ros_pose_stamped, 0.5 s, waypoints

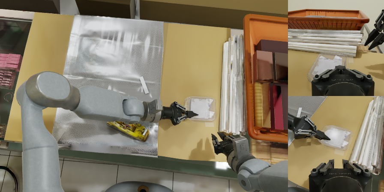R 350 -264 79, 57 20 -80, 35 -94 1, 22. L 432 -195 40, 15 -89 -42, -99 -17 0, 0. Camera 103 -9 1155, 33 3 -94, 10 -100 0
right_pose: {position: {x: 0.3498, y: -0.2638, z: 0.0794}, orientation: {x: -0.932, y: -0.170, z: -0.315, w: 0.052}}
right_gripper: {position: 0.0225}
left_pose: {position: {x: 0.4323, y: -0.1947, z: 0.0402}, orientation: {x: 0.644, y: -0.544, z: 0.410, w: 0.348}}
left_gripper: {position: 0.0000}

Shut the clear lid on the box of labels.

right_pose: {position: {x: 0.3731, y: -0.2681, z: 0.1010}, orientation: {x: -0.938, y: -0.161, z: -0.308, w: -0.002}}
right_gripper: {position: 0.0217}
left_pose: {position: {x: 0.4323, y: -0.1940, z: 0.0372}, orientation: {x: 0.645, y: -0.544, z: 0.409, w: 0.347}}
